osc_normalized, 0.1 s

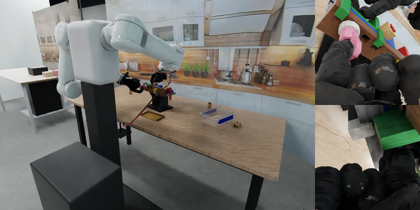R 522 85 164, -48 32 -82, -77 -61 21, 0, tips 6 -142 186, -3 -153 183, 6 -121 124, 17 -127 123, 27 -118 106. L 424 107 153, 93 -7 -37, -18 -94 -28, 6, tips 5 126 192, -6 148 195, 3 115 136, 20 117 137, 34 114 113. Camera -528 -766 485, 75 57 -34, 60 -80 0

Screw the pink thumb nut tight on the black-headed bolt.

[0.000, 0.000, 0.000, 0.000, 0.000, 0.000, 1.00, 0.000, 0.000, 0.000, 0.000, 0.000, 0.000, 0.000, 0.000, 0.000, 0.000, 0.000, 0.000, 0.000, 0.000, 0.000, 0.001, 0.003, 0.000, 0.114, -0.030, -0.009, 1.00, 0.000, 0.000, 0.000, 0.000, 0.000, 0.000, 0.000, 0.000, 0.000, 0.000, 0.000, 0.000, 0.000, 0.000, 0.000]
